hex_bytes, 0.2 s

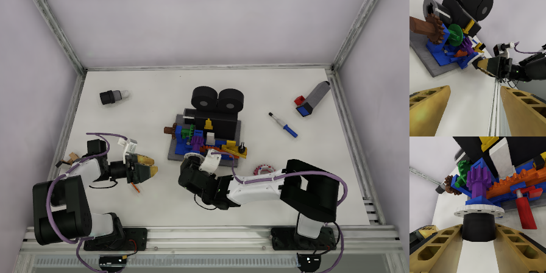R -56 881 391, -32 55 77, 79 61 -11, 42. L -190 850 375, 94 23 23, 33 -70 -64, 80. Camera 966, -2 87 49, 100 2 0

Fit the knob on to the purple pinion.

7E58078028107D17EEFFF7E78047C887C7A97DF236
